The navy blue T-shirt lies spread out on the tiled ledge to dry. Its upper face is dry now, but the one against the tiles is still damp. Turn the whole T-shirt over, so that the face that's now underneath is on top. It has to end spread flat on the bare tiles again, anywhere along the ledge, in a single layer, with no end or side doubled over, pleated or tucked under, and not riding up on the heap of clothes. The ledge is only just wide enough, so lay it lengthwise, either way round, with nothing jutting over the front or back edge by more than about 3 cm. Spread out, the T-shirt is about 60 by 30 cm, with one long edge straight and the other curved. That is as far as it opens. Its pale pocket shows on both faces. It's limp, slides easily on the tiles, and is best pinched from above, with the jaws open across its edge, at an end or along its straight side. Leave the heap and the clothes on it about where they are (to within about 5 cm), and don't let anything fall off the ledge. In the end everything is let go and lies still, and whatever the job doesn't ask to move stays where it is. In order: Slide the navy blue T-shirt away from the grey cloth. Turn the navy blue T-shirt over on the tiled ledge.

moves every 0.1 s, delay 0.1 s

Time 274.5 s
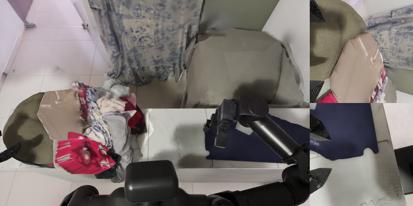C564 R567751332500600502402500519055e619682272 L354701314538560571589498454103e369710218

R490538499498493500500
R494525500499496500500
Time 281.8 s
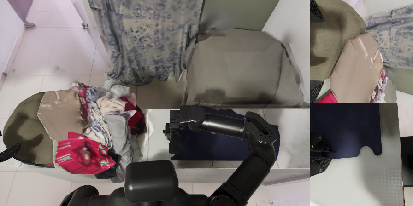C564 R517772330500600501400500506009e595690304 L354701314538560571589498454103e369710218

R465500499
R471500499499498500492
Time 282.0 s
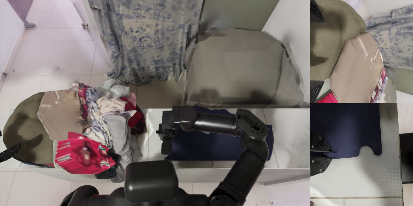C564 R509772330500600501400500506009e589691308 L354701314538560571589498454103e369710218

R482500500
R487500500
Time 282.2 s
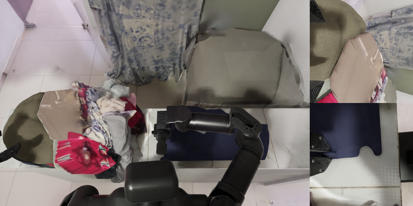C564 R504772329500600500400500504009e585691310 L354701314538560571589498454103e369710218

R495500499
R498500499
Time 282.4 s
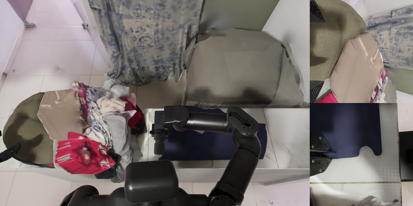C564 R502772330500600500400500504009e583691311 L354701314538560571589498454103e369710218

hold
hold
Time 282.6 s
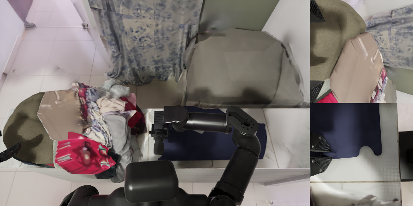C564 R502772329500600500400500504009e583691311 L354701314538560571589498454103e369710218

R499499499500500500540 L504497505500501501500
R499498499500500500540 L507494510501503501500
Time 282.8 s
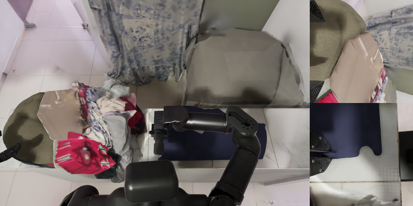C564 R502772329500600500400500504009e583691311 L354701314538560571589498454103e369710218

R500495499500500500540 L519487523502507503493
R500493500500500500522 L527481533503509504493e488481519
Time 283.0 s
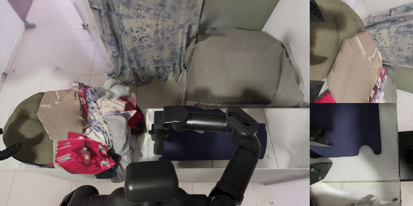C564 R502772329500600500400500504038e583691311 L356700317539560570587499451103e368708220

R501483501501500500510 L539476540503512506490e486474526
R502475501 L544476542502513507493
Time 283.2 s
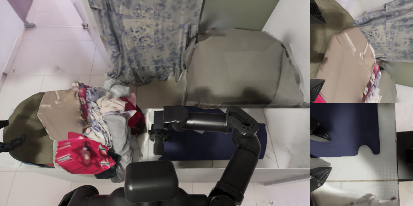C564 R502771329500600500400500504052e583691311 L362695324542559569584503446098e365705224

R508466501501502501500 L551478542501514506493
R515462500501504501500 L555478540501514506495
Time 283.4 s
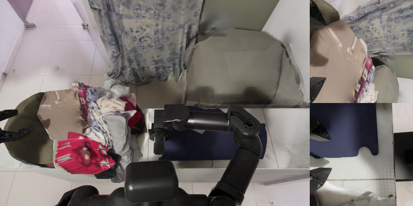C564 R502766328500600499400500504054e584688310 L371691333546560565578507438093e363700230

R526465498502508502500 L558480535501513506493
R534471495502511502500e536480473 L561482532501513506495
